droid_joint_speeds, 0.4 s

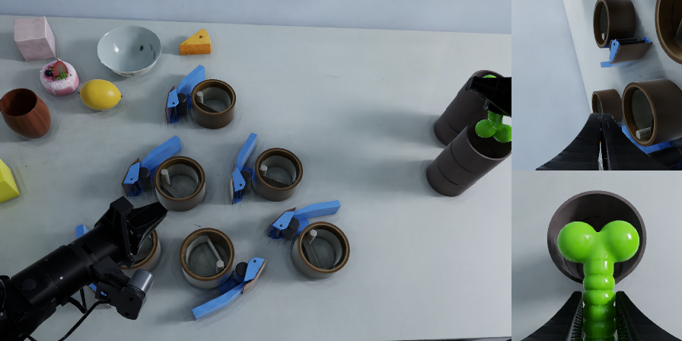R joints -22 104 -82 3 45 -3, 427 -467 165, 48 -16 -86, -33 -94 -1, 23. L joints -40 74 -9 5 -38 90, 231 97 135, 69 -64 -34, -22 26 -94, 1. Camera 8 5 704, 46 -8 -88, -2 -100 9

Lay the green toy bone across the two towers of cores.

[0.00, -0.02, -0.02, -0.01, 0.00, 0.01, 0.58, 0.00, 0.00, 0.00, 0.00, 0.00, 0.00, 0.98]
